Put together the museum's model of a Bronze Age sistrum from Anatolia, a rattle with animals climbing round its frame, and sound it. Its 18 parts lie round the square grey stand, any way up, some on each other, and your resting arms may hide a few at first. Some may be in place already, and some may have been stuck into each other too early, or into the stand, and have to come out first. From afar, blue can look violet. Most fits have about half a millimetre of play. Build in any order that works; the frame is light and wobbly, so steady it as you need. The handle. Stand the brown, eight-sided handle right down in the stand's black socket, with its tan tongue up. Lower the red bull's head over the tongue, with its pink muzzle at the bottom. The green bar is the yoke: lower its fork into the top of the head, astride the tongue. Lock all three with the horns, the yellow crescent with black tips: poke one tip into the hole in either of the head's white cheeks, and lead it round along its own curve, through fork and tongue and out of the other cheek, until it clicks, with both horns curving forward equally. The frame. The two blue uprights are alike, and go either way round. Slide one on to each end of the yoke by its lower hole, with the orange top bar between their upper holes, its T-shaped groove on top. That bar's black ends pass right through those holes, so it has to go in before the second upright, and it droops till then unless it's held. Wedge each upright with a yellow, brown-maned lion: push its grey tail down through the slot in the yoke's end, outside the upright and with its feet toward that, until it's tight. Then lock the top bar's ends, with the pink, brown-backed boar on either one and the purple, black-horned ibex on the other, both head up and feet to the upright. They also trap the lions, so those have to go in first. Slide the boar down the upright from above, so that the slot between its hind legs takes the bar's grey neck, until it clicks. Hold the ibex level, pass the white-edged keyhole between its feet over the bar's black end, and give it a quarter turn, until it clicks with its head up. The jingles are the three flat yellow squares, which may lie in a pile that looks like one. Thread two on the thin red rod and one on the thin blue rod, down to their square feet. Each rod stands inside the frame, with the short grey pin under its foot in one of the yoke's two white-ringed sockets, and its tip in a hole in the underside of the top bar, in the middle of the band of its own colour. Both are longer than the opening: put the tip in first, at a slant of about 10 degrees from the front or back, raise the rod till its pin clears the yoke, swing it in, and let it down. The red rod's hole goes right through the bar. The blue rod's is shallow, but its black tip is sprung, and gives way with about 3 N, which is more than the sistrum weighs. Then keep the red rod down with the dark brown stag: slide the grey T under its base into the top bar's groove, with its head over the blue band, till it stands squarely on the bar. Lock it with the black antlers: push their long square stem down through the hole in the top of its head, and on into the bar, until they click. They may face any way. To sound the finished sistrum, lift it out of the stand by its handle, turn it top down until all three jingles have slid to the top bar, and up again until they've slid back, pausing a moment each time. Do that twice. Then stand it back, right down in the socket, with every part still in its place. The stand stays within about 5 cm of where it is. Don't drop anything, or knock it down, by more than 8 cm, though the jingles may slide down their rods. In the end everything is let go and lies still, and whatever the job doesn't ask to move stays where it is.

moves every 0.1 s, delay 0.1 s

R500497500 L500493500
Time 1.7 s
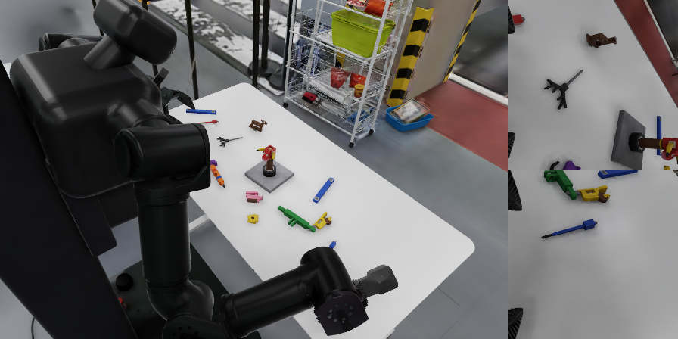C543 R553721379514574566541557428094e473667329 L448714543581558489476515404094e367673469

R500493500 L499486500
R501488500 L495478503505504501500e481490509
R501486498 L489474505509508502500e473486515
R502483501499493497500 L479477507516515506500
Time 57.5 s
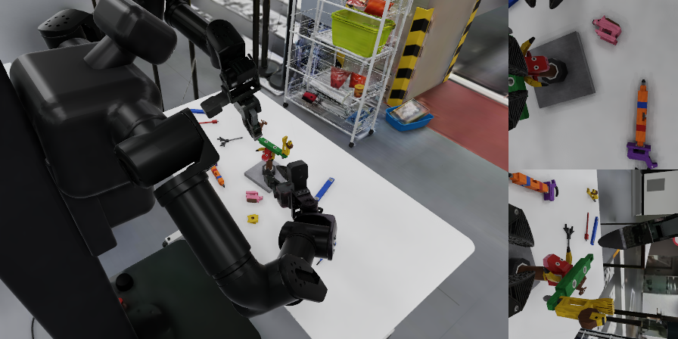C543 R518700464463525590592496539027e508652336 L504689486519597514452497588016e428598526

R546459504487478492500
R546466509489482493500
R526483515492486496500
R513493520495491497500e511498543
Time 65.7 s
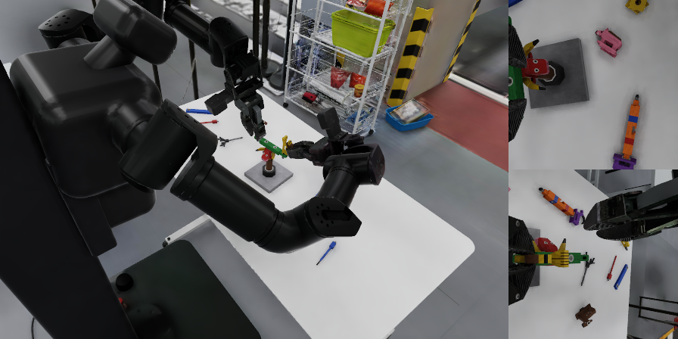C543 R529690474438547563571499571008e524646362 L505688486516599505438506578034e426600527

L507500504480470502500
L508500504480469502500e482523506
L507500504479469502500e482525505
L506501502478469502500
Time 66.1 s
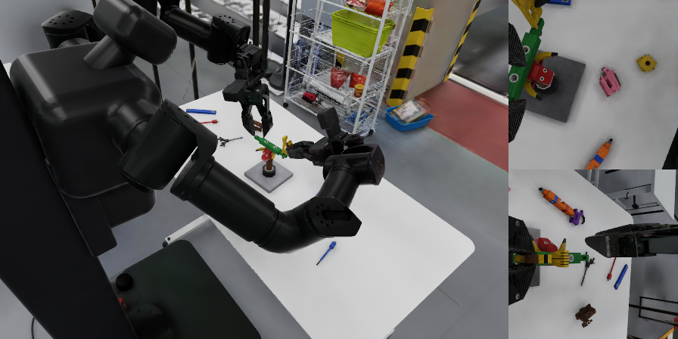C543 R529690474438547563571499571008e524646362 L507688487515597483411521540035e419607529

L507500504479469502500
L507500504480470503500
L507500504480470503500
L507501504480470502500e481522501
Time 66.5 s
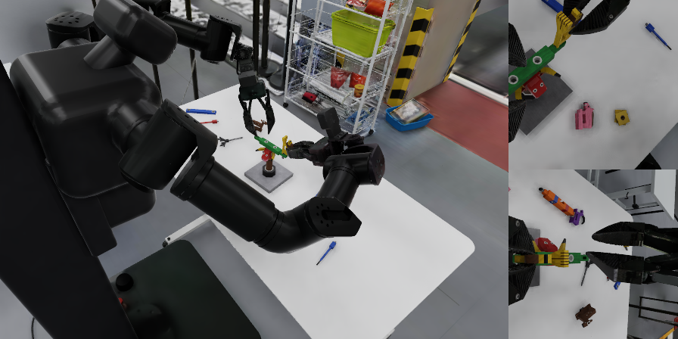C543 R529690474438547563571499571008e524646362 L511687488524589462403522490035e412614531

L506501504479469502500e479524500
L505501501479471502500
L505500502481473503500
L509507497486479502500
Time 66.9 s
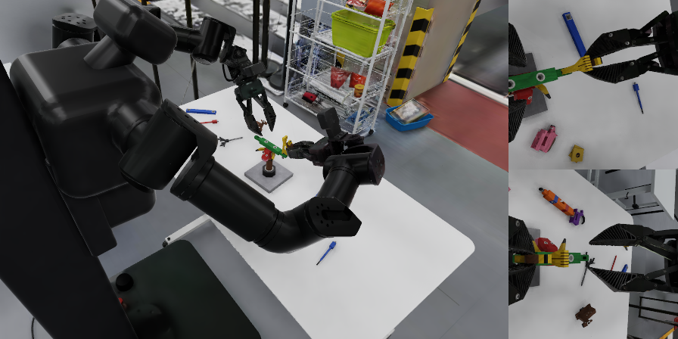C543 R529690474438547563571499571008e524646362 L514687489541577451418509444035e405621531

L513514492490485501500
L511517488494492501500
L509516490498497501500
L505509494
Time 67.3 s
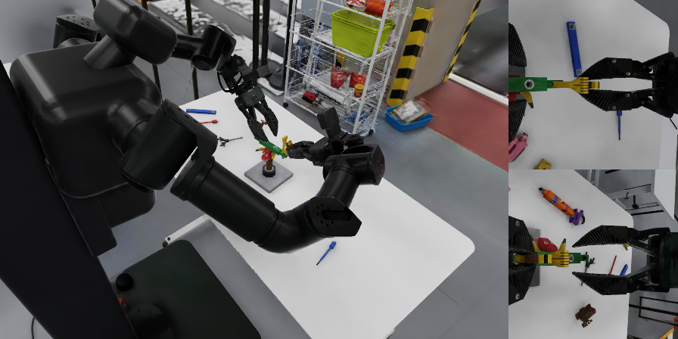C543 R529690474438547563571499571008e524646362 L518691486550571451430500429035e404626529

L501505498
L500503500
L500503500
L500502500
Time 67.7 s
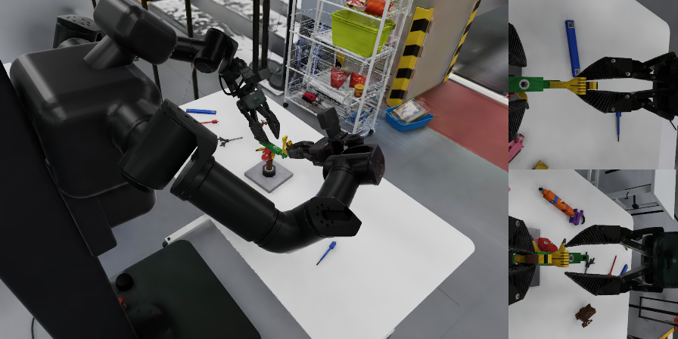C543 R529690474438547563571499571008e524646362 L519692485550571451430500429035e406628529

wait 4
L502505497
L504510494
L506512492
L506511492
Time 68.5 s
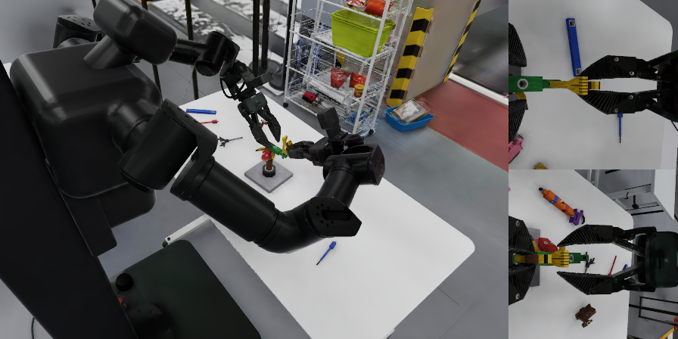C543 R529690474438547563571499571008e524646362 L520695484549572451430499429035e407629528

L506508494
L504506495
L503503498
hold
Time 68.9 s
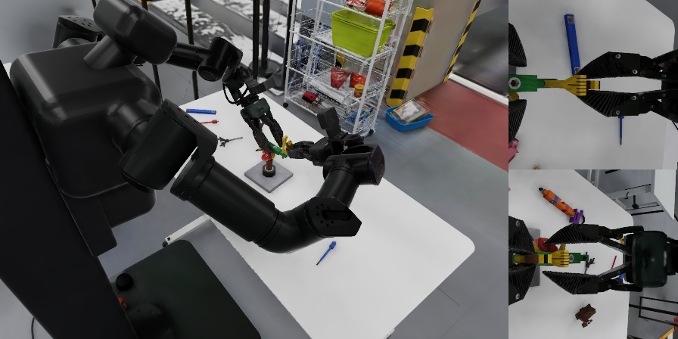C543 R529690474438547563571499571008e524646362 L522699482549572451430499429035e410631527

L501499500500500500465
L500499499500500500465
L500499500500500500474
L500499500500500500484
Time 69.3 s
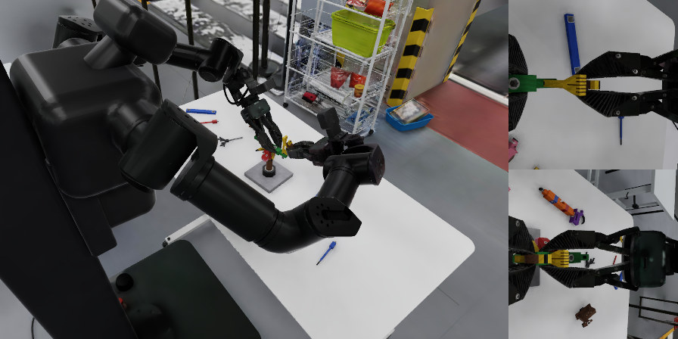C543 R529690474438547563571499571008e524646362 L522699482549572451430499429018e410631527

L500499500500500500484
L500500500500500500484
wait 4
R500499501499500500492
R500498501498500500492 L501501500
R500496501
R500495500
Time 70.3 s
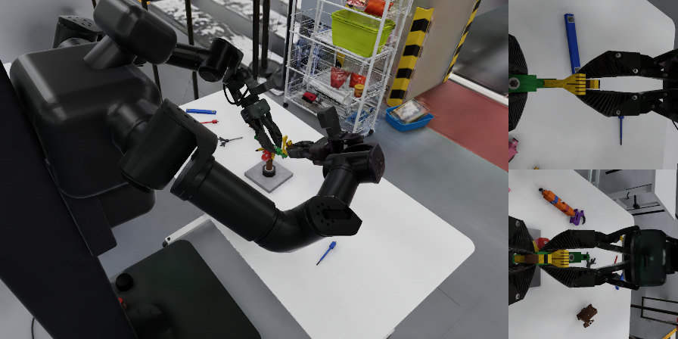C543 R529690475438548562571500571008e524645362 L522699482549572451430499429018e410631527

R500495500499499499492
R500494500
R500494501
R500495500
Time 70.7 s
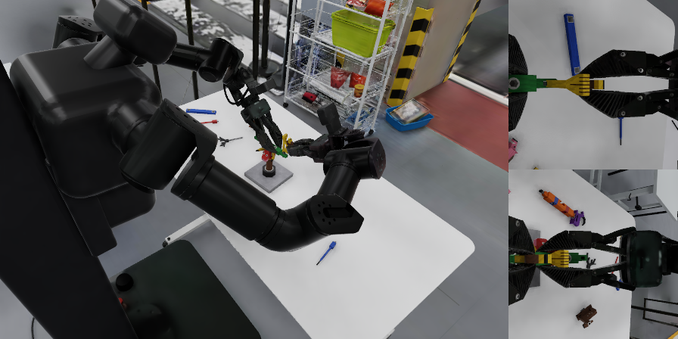C543 R529688474438549561570500571008e525644362 L522699482549572451430499429018e410631527

R500496500
R500497501
hold
hold
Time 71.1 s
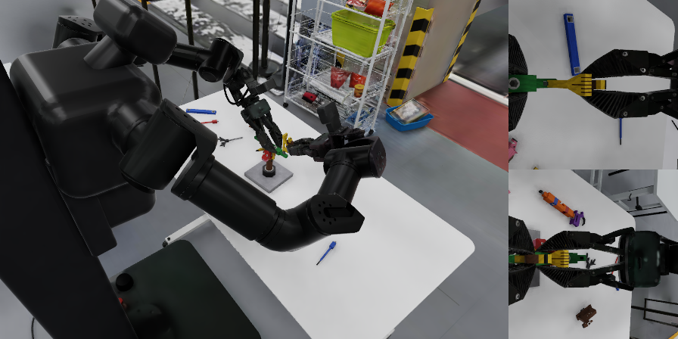C543 R529688474438550561570500571008e525644362 L522699481549572451430499429018e410631527

hold
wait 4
R500496500
R501492500501501501492
R502485498
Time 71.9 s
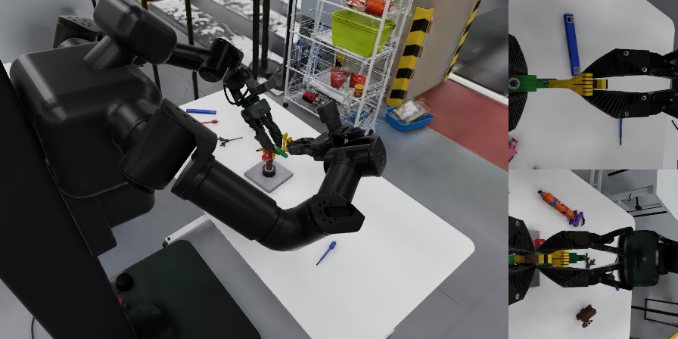C543 R529686474438549561570500571008e525643361 L523699482549572451430499429018e410631527

R504481496
R513485484497496491492
R521490474495493484492
R530494463493490476492
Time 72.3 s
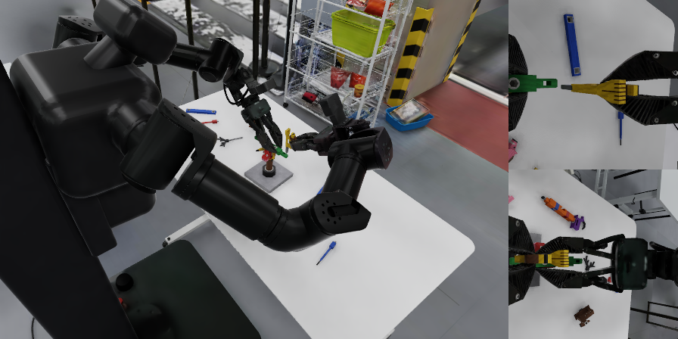C543 R532680470440555558568497574008e527639359 L523699482549572451430499429018e410631527

R533498453490487470492
R537502449489485465492
R537508449488483462492e502480477
R529520458487483463492e499489481
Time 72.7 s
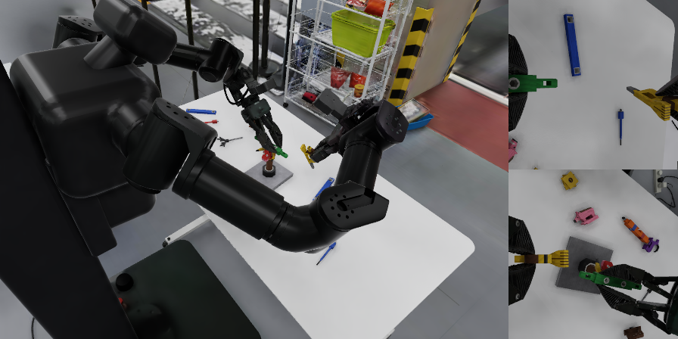C543 R547681451463585537546482587008e530629351 L523699482549572451430499429018e410631527

R520528469488484466492
R510541478489484468492
R506550485489485469492
R498560490489485469492
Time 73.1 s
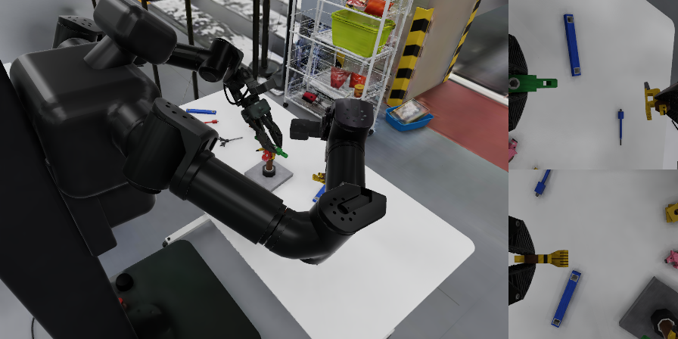C543 R557693439506598517515482597008e529628346 L523699482549572451430499429018e410631527

R495564494489485469492
R491560495490487476492
R491554496492489482492
R496539496495494489492
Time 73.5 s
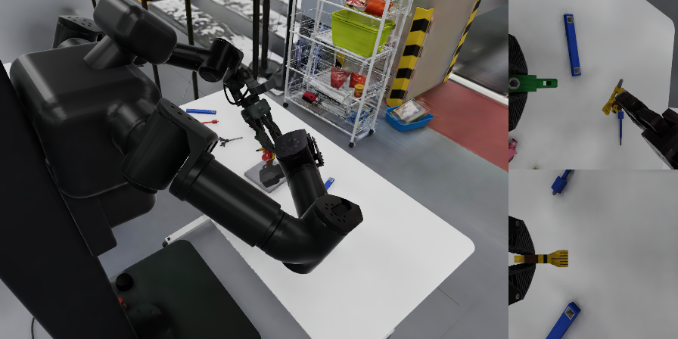C543 R557716437544590508491495599008e526637348 L523699482549572451430499429018e410631527

R496529496497498496492
R501513499
R500505498
R501501499
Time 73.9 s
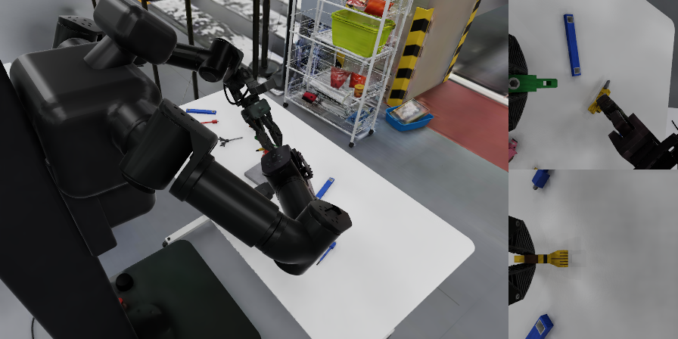C543 R556725437549587507487499599008e524642350 L523699482549572451430499429018e410631527

R501501499e497504497
R501501499e497504497
R501502498
R501501499
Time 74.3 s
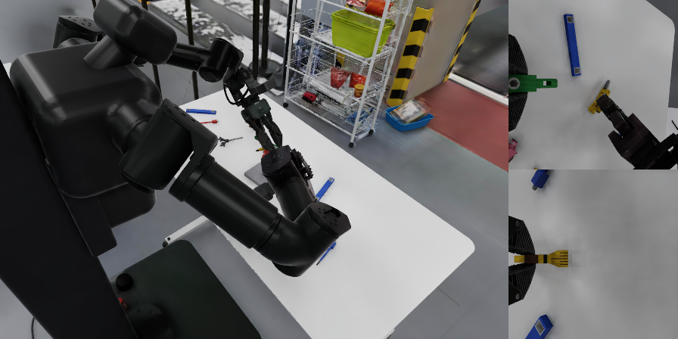C543 R556725436549587507487499599008e523643350 L523699482549572451430499429018e410631527

hold
hold
hold
hold
hold
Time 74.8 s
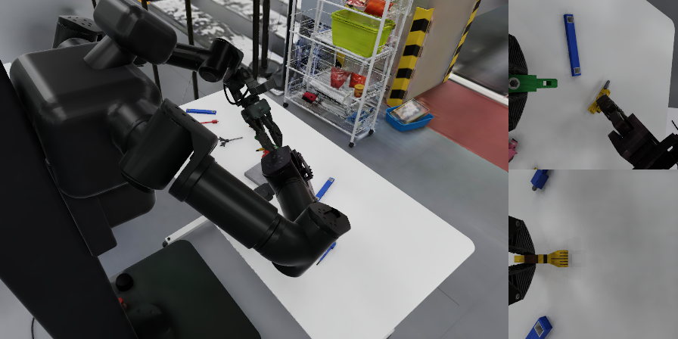C543 R556725436550587507487500599008e523643350 L523699482549572451430499429018e410631527

R500502500
R500503500499500500492
R499503500
R499504500
R499505500
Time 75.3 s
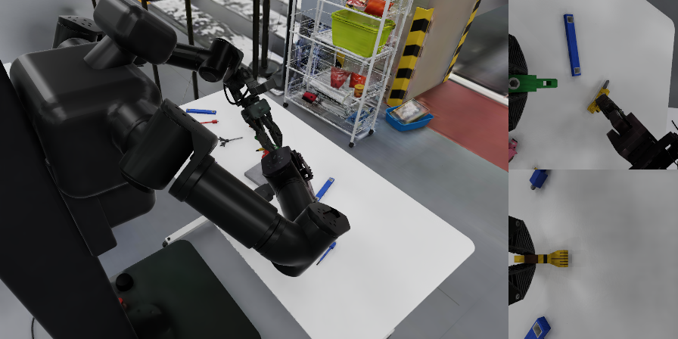C543 R556726436550587506487500599008e523643350 L523699482549572451430499429018e410631527

R498506500
R498505500
R499503499
hold
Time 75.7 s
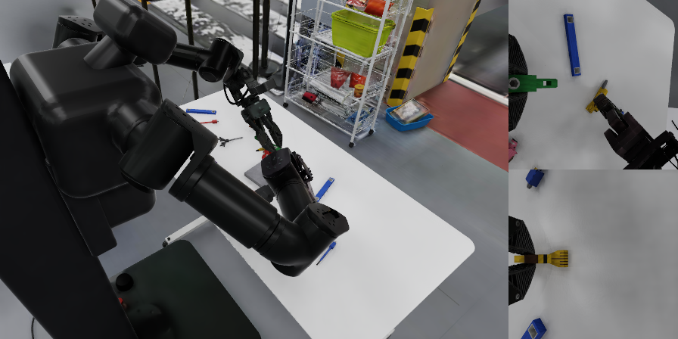C543 R556728436550587506487500599008e523644351 L523699482549572451430499429018e410631527

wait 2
R499501500500500500514 L500500500500501500516
R499500500500500500512 L500500500500501500516
R499500500500500500509 L500500500500500500514
L502498500500500499506
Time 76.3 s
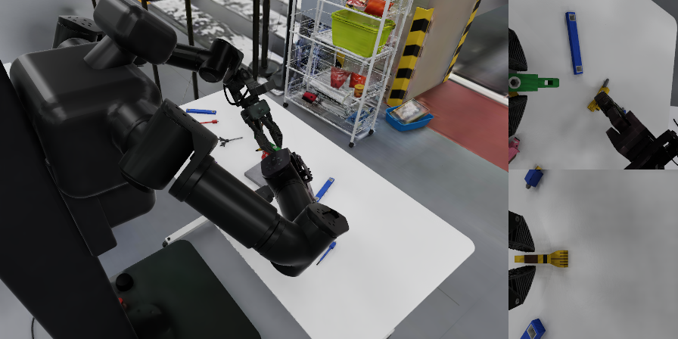C543 R556728436550587506487500599017e523644351 L522700482549572451430499429029e410631527

L501498500
L501498500
hold
hold
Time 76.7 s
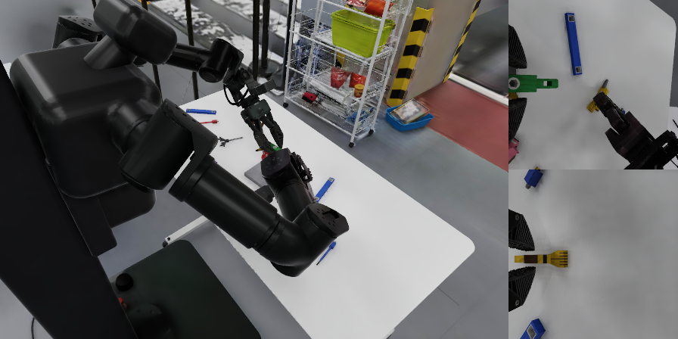C543 R556728436550587506487500599018e523644351 L522699482549572450430499429032e410631527

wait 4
R497494499 L497495503
R494489499 L493491506
R490479497500499501500 L487483514499499499500
R488471496500498501500 L482478519498499498500
R497476487499489502512 L475486527494499493540
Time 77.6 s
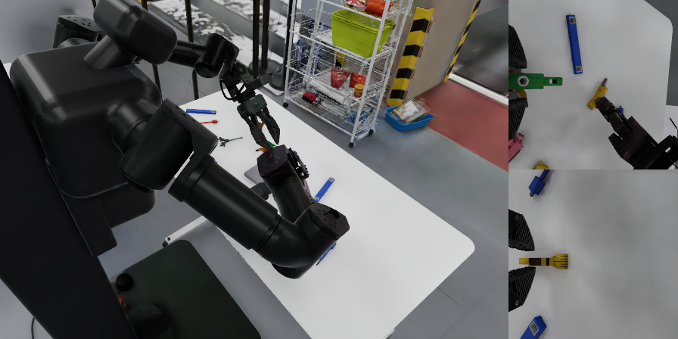C543 R552723435549587506486501599018e523641347 L518695485550571450430499429032e404629528

R504487477498480504512 L469497530489499488540
R516493461496474506509 L461515535486497487540
R519496457495468507500 L461520536485497486535
R524497454495471506500 L461522535484497486523e471525485
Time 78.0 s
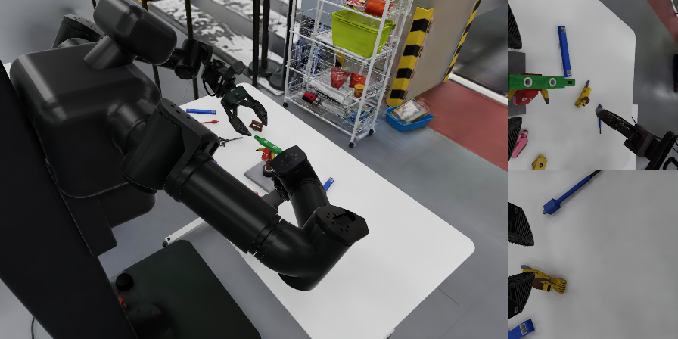C543 R552719424537591517453502588029e525628335 L507692496562550439429501429075e387630528

R521498458496473506500 L463522535485496486514e484532482
R516499470497481504500 L472519526489496491505
R514498480497490502500 L482515518493498495500
R506498493499495501500 L494505509496499497500
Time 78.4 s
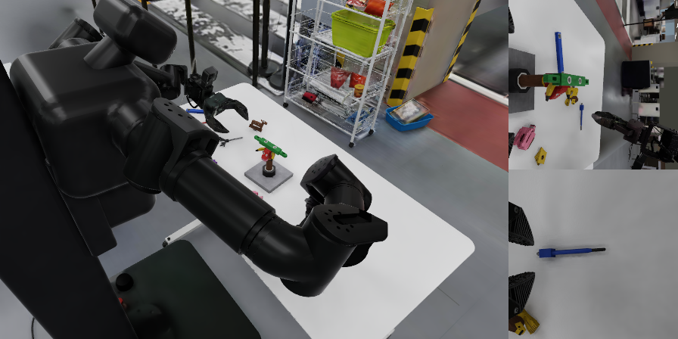C543 R558719410522595523426501567029e524618327 L494698507570526434431500427094e380639523

R505497498 L499504505
R502498500
R502498501
R502498501
R502498500
R501499500
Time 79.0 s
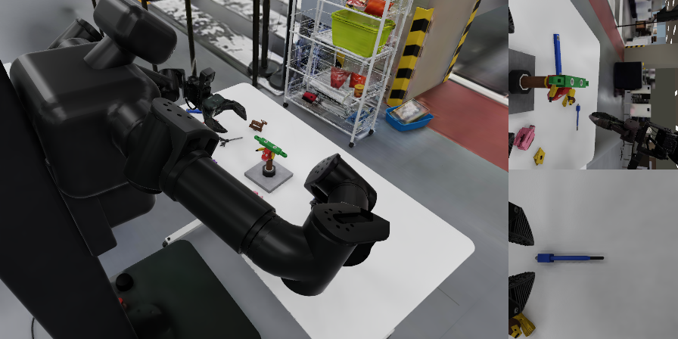C543 R559719408521595523424501565029e524617327 L493699509571524434432500427094e381642522

R501499500
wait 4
R502507501
R503514503
R502523505
R502528506
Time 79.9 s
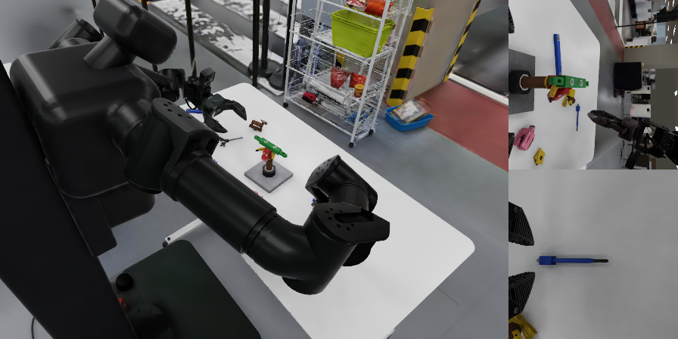C543 R561722410522595523424502565029e524619329 L493699509571523434432500427094e381642522

R502524504
R501518503
R500513501
R499511501
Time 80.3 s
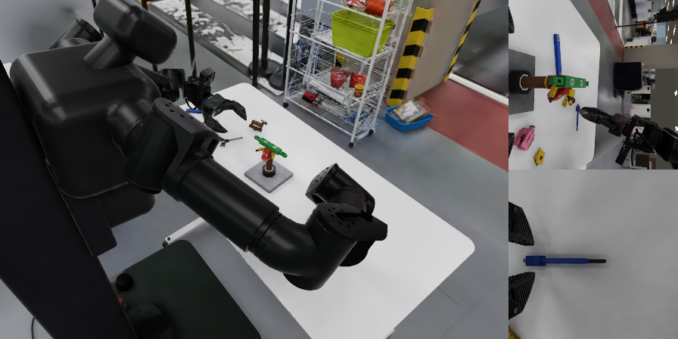C543 R562729412522595523424502565029e525623333 L493699509571523434432500427094e381642522

R499507500
R498503500
R498502500500501501470
R498502500500501501470
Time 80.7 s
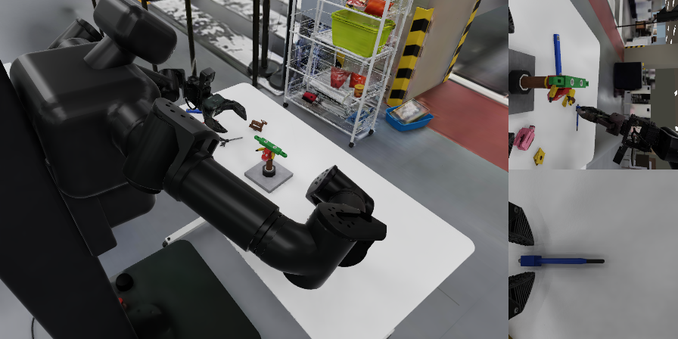C543 R563731412521595523424501565025e526624334 L493699509571523434432500427094e381642522

R498502500500500500479
R498502500500500500489
R498502500500500500489
R498501499500500500489
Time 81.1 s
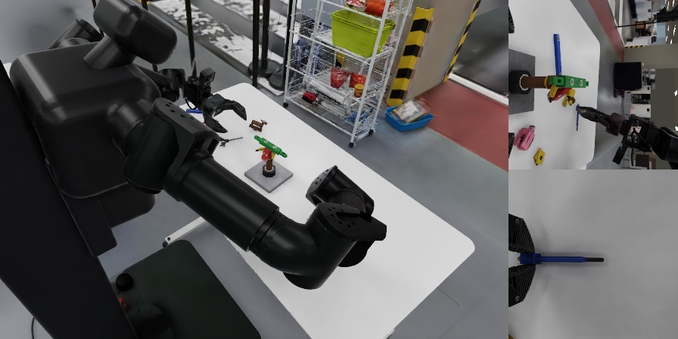C543 R563731412521595523424501565011e526624334 L493699509571523434432500427094e381642522

R498501499
R498502499
R499501499
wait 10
R498494498
R497488497
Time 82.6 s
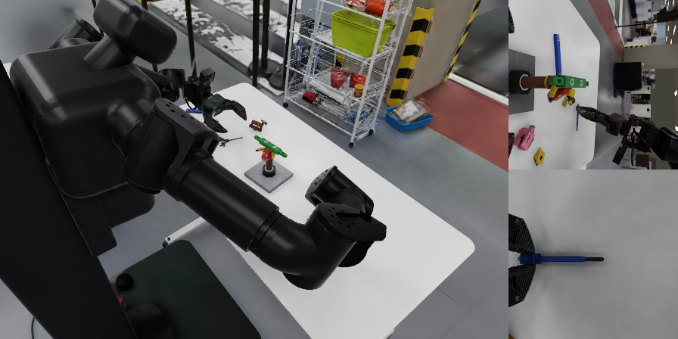C543 R562731412521595523424501565011e526623333 L493699509571523434432500427094e381642522

R496473503500502503490
R495460510501504505490
R488456523502510512490
R476461529501515519490
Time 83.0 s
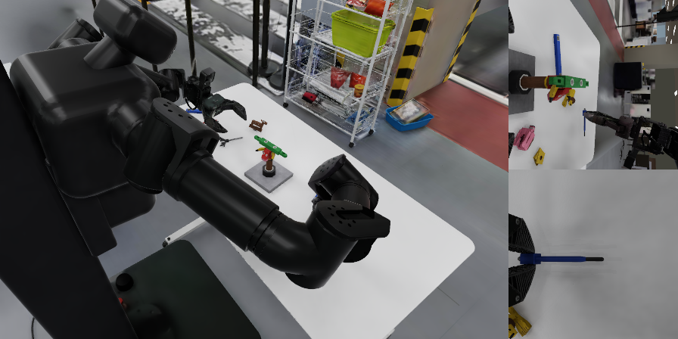C543 R557722412514597520428495569011e526621333 L493699509571523434432500427094e381642522

R470463538501518523490
R467464538500519526490
R463464543500522529490
R461465547499524532490
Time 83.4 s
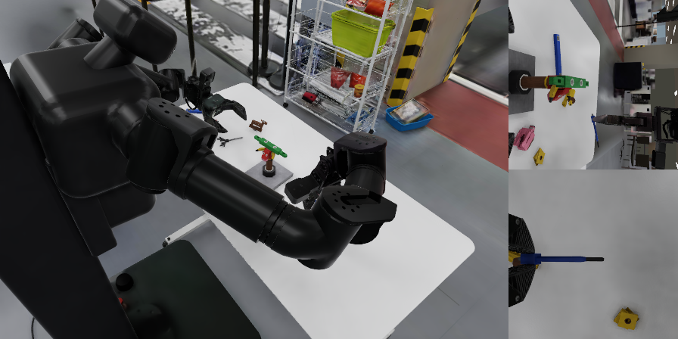C543 R541707426482596520456474586011e530622342 L493699509571523434432500427094e381642522

R463469550499523532490e502517524
R469472551499523531490e500520522
R473476553500522531490
R479479553500521529490
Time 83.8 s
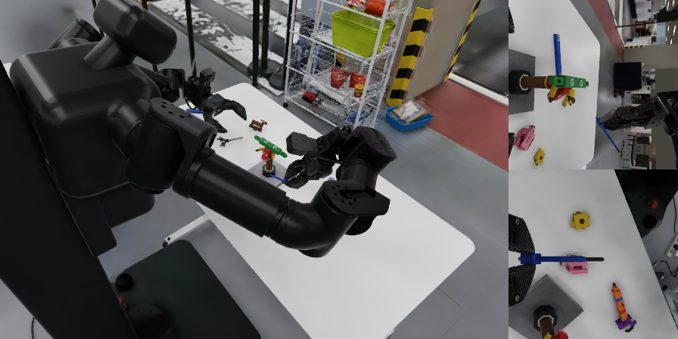C543 R525696447448579531503465594011e531628351 L493699509571523434432500427094e381642522

R483484555499521528490
R486485557500521528490
R487487559500521529490
R489488559499521529490e487528526
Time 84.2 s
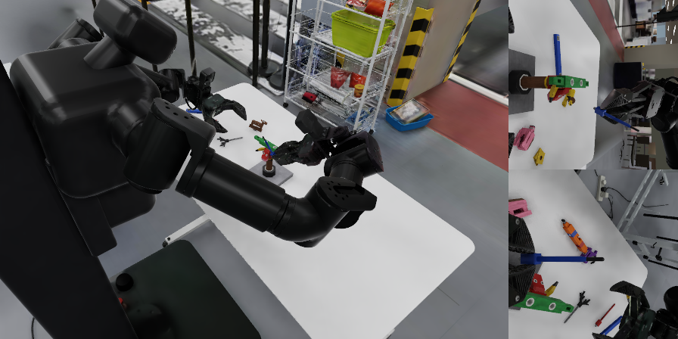C543 R517690469431553549545478587011e529636361 L493699509571523434432500427094e381642522

R491493552500518525490e485528523
R493495545501516521490
R498504526500510512490
R500508511500504505490
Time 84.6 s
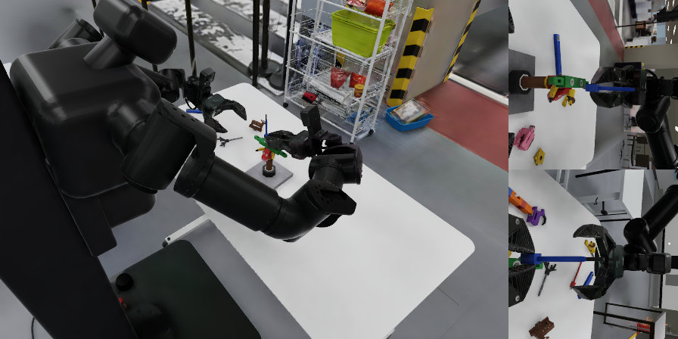C543 R512689489431530565568498573011e524645370 L493699509571523434432500427094e381642522

R505504505
R504498504
R504495502
R504494502
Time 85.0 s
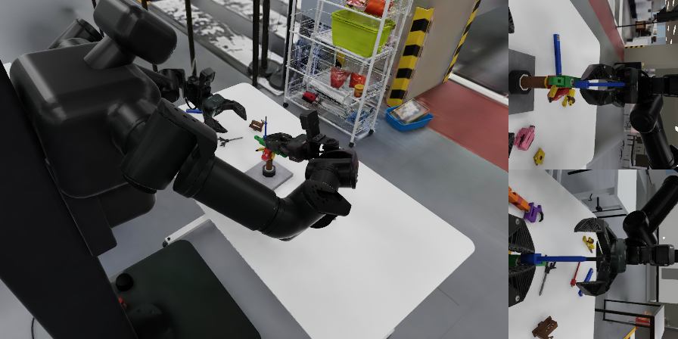C543 R512692490431529567570501572011e523647372 L493699509571523434432500427094e381642522

R503494502
R502496501
R502497501
R502498501
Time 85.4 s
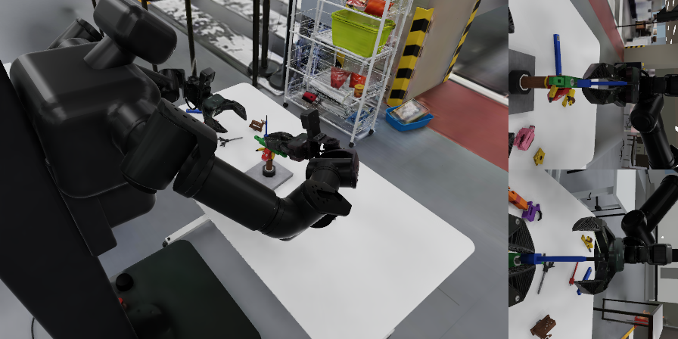C543 R513691490432528567570500571011e523647372 L493699509571523434432500427094e381642522

hold
hold
hold
R500502500
R499504501
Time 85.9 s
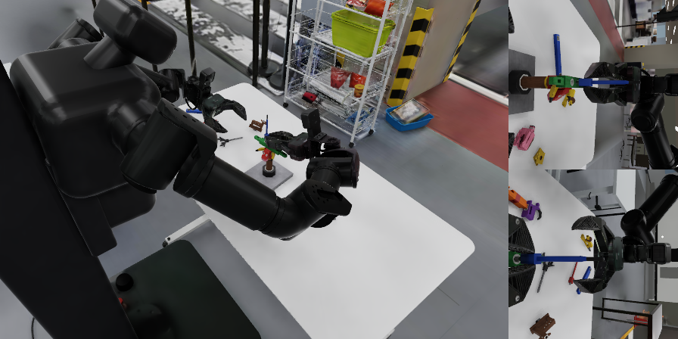C543 R513691491432528567570500571011e523647372 L493699509571523434432500427094e381642522

R499504501500499499490
R499505500
R499505500
R499505500
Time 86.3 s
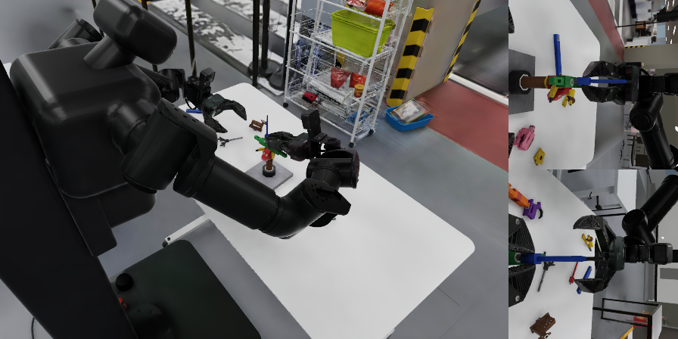C543 R513692491432528567570499571011e522648374 L493699509571523434432500427094e381642522

R498505499
R498506499
R498507499
R498507499
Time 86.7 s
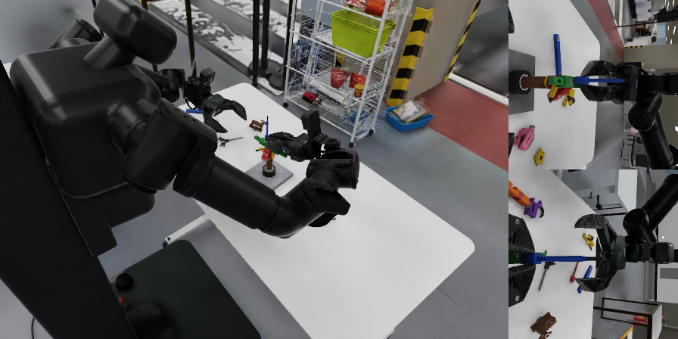C543 R514692491432528567570499571011e522648374 L493699509571523434432500427094e381642522

R498507498
R498507498
R498507497
R498507497
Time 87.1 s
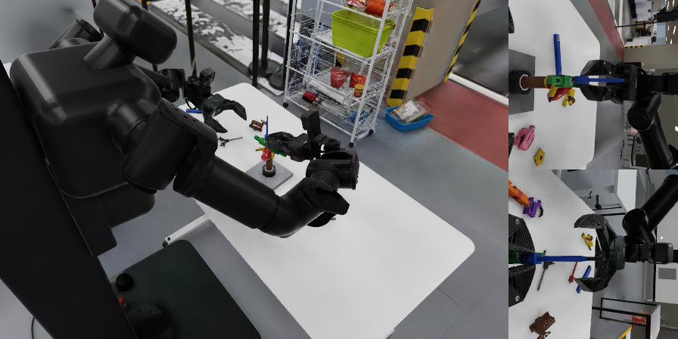C543 R513692492432528567570498572011e522648374 L493699509571523434432500427094e381642522

R498507497
R498507497
R499506498
R499506498
R499506498
R499506498
R499505498
R499506498
R499506498
R499505498
R499505498
R499506497
R500503497
R500500497
R500498497
R500496498498500500490
R500496499
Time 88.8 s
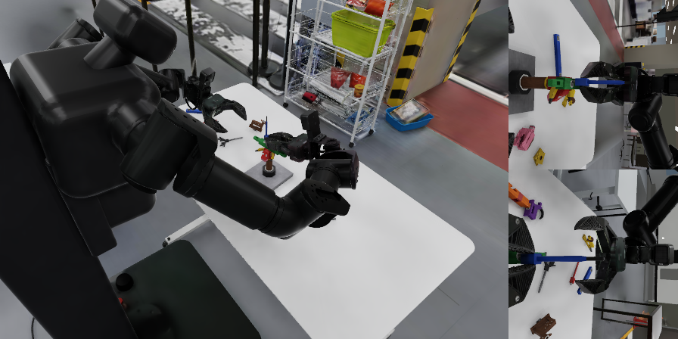C543 R513692491432529567570499572011e522648373 L493699509571523434432500427094e381642522

R500497500
R500497501
R500497501
R500497501
R501497501
R501497501
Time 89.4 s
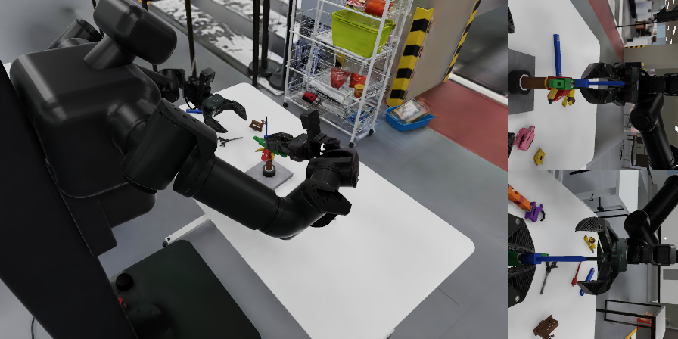C543 R513692490431530566570500572012e523647373 L493699509571523434432500427094e381642522

R500497501
R500498501
hold
hold
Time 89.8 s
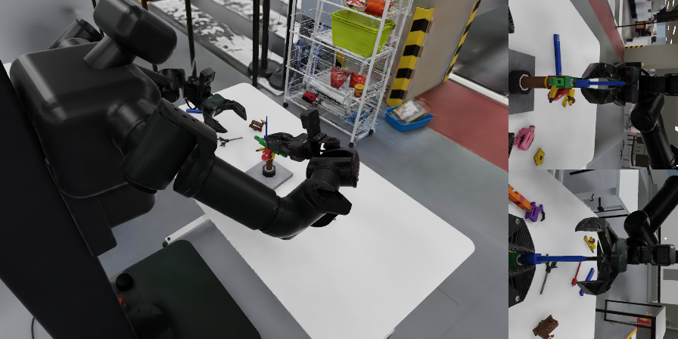C543 R513692490431530566570500572012e523647373 L493699509571523434432500427094e381642522

hold
R500500502
R500502502501499500490
R500503501
R500504500
R500505500
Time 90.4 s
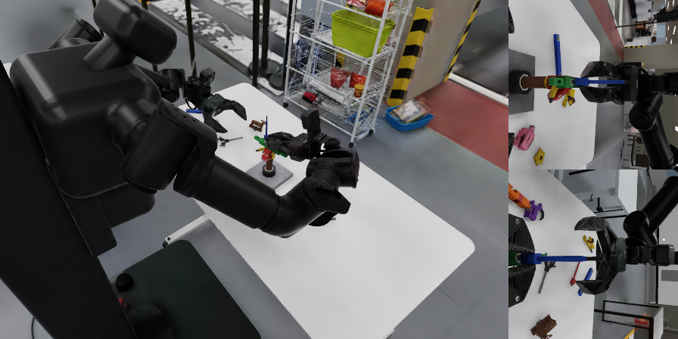C543 R513692491431529566569499572012e522648374 L493699509571523434432500427094e381642522

R499506500
R499507499
R499505498
R499503499
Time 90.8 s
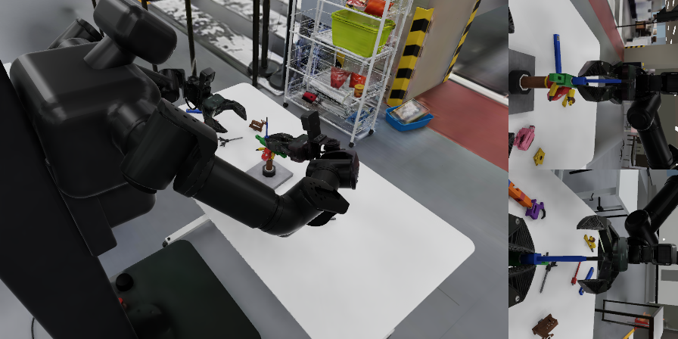C543 R513694491431529566569499572012e522648375 L493699509571523434432500427094e381642522

R499502499
R499502499
R499502499
R499502499
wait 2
